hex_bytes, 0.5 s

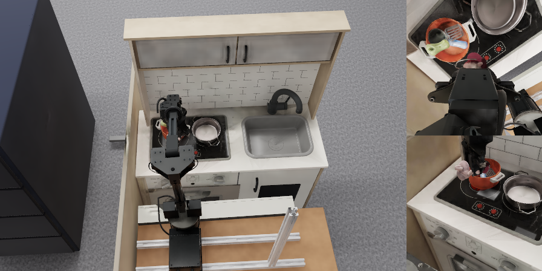R -93 1080 742, 0 100 -1, 82 -1 -58, 26. Camera 1172, -1 83 56, 100 1 0

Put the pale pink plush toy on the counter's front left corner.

5576D886C80280280CFFF
